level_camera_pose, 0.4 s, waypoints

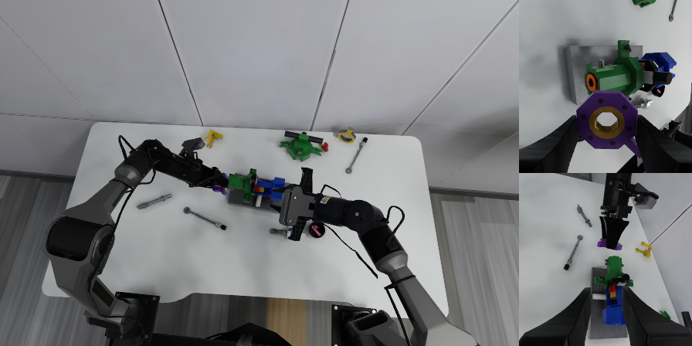R 38 693 218, -70 62 36, 20 -31 93, 30. L -128 820 306, 64 77 -5, 74 -64 -20, 58. Camera 958, -1 92 38, 100 1 0
R510673305430562536520469593030 L468705327564577495574436480058

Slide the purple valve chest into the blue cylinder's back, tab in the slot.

R510666304423555533514464592030 L487687317586550505548415521018
